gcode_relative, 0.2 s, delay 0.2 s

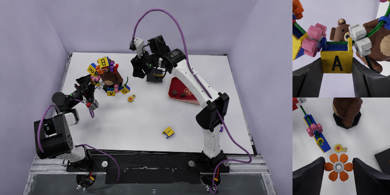R 386 53 275, 34 74 -58, 88 -46 -7, 44. L 369 281 222, 67 -74 7, -11 -19 -97, 43. Camera -172 12 949, 52 0 -86, -1 -100 0

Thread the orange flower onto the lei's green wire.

T1 G91 G1 X-0.1 Y1.7 Z-2.7 A-0.2 B0.2 C-0.1 S33.3
T2 G91 G1 X0.0 Y0.0 Z0.0 A0.0 B0.0 C0.0 S0.0
